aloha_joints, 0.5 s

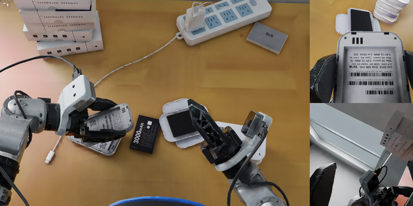R joints -6 -14 10 -4 84 18 34, 301 -43 176, 68 61 41, 52 -1 -85, 72. L joints -36 46 -21 22 -29 18 -73, 312 93 81, 15 -90 -41, -94 -26 23, 63. Camera 42 8 739, 42 2 -91, 4 -100 0
[-0.631, 0.799, -0.359, 0.383, -0.511, 0.314, -1.268, 0.76, -0.102, -0.236, 0.177, -0.076, 1.462, 0.319, 0.601, 0.88]

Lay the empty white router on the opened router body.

[-0.662, 0.856, -0.421, 0.387, -0.377, 0.210, -1.271, 0.59, -0.102, -0.236, 0.177, -0.076, 1.462, 0.319, 0.601, 0.87]
